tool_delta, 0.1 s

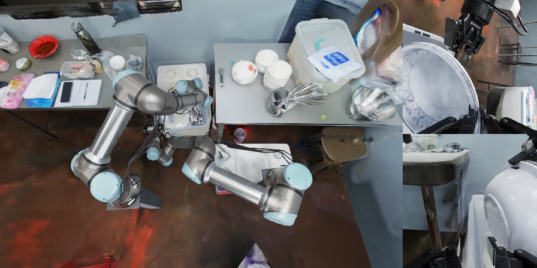R -342 1314 635, -12 39 91, 99 -1 13, 45. L -275 1201 723, -82 57 -10, -56 -82 -13, 9. Camera 1076, -1 92 38, 100 1 0

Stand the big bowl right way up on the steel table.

R518497478500500501501 L500510498507500503491
